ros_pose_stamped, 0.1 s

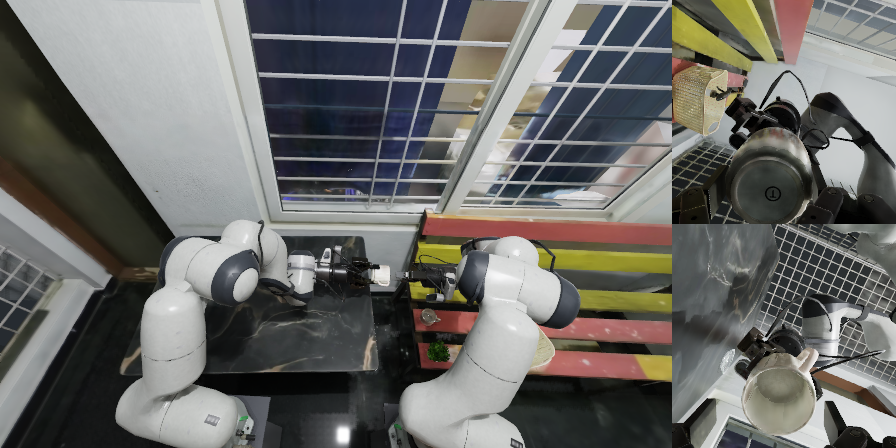R 463 -241 172, 0 100 0, -38 0 93, 88. L 463 -180 178, 1 -100 0, 31 0 95, 70. Camera -47 -20 1081, 64 0 -77, 4 -100 3
right_pose: {position: {x: 0.4632, y: -0.2407, z: 0.1719}, orientation: {x: -0.138, y: 0.693, z: 0.694, w: 0.135}}
right_gripper: {position: 0.0878}
left_pose: {position: {x: 0.4634, y: -0.1798, z: 0.1776}, orientation: {x: 0.699, y: 0.114, z: -0.104, w: 0.698}}
left_gripper: {position: 0.0698}

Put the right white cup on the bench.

right_pose: {position: {x: 0.4647, y: -0.2418, z: 0.1708}, orientation: {x: -0.140, y: 0.692, z: 0.695, w: 0.136}}
left_pose: {position: {x: 0.4634, y: -0.1825, z: 0.1758}, orientation: {x: 0.699, y: 0.111, z: -0.107, w: 0.698}}
left_gripper: {position: 0.0297}
